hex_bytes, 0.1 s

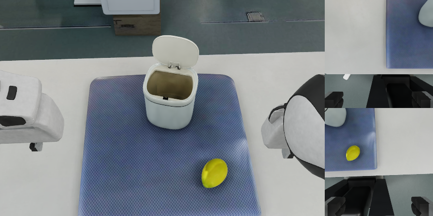R 252 520 267, -2 100 -4, 100 2 0, 78. L -248 502 269, 0 100 2, 100 0 4, 78. Camera 874, 0 83 56, 100 0 0

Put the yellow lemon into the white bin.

8867CF850817765856009800800800800800800000
